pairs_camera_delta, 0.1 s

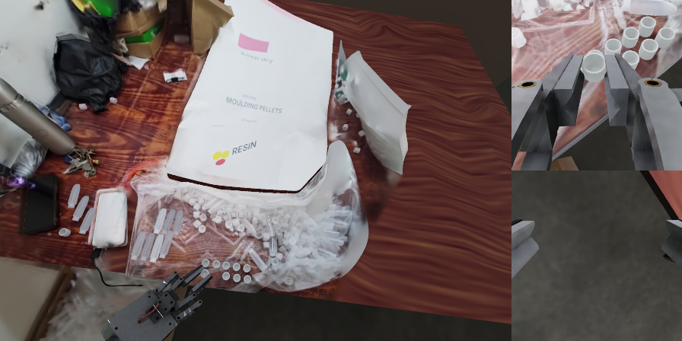R 317 415 386, -8 19 98, 74 -65 18, 83. L -128 250 524, 44 -13 89, 73 64 -26, 16. Camera 651, 9 -47 -88

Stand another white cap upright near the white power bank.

R: position x=-2 y=+1 z=+0 | L: position x=-39 y=-17 z=-5 rotation rx=+0.6 ry=-3.0 rz=-5.7 grip=-5
